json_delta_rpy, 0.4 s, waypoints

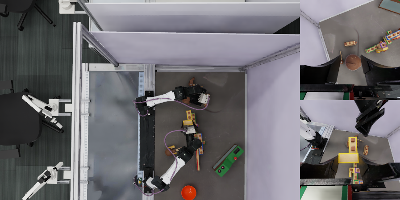R 275 176 266, -11 95 -31, 99 14 9, 63. L 364 348 243, 76 -22 -61, -32 -95 -5, 67. Camera 56 289 2009, -3 2 -100, 100 1 -3

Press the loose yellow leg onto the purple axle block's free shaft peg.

{"right": {"position": {"x": -9.5, "y": -59.8, "z": 17.7}, "rotation": {"roll": 6.5, "pitch": -5.7, "yaw": 7.5}, "grip": 0.24}, "left": {"position": {"x": -31.8, "y": -51.9, "z": 7.8}, "rotation": {"roll": -0.1, "pitch": -2.1, "yaw": -19.0}, "grip": 0.76}}
